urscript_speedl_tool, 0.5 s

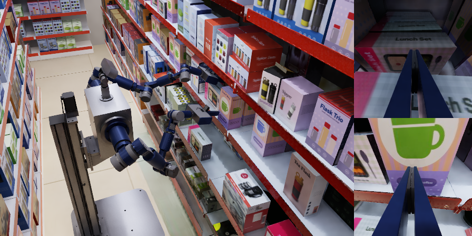R 235 1016 1533, 86 26 44, 45 3 -89, 0. L 298 947 1814, 83 46 32, 36 0 -93, 0. Base. Camera 1442, 0 56 83, 100 0 0

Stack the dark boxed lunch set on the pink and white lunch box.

speedl(in_tool([0.000, 0.000, 0.000, 0.00, 0.00, 0.00]), a=5) # right
rq_move(255) # right
speedl(in_tool([-0.005, -0.046, -0.032, -0.07, 0.14, 0.00]), a=5) # left
rq_move(255) # left
set_base([0.000, 0.000, 0.002])
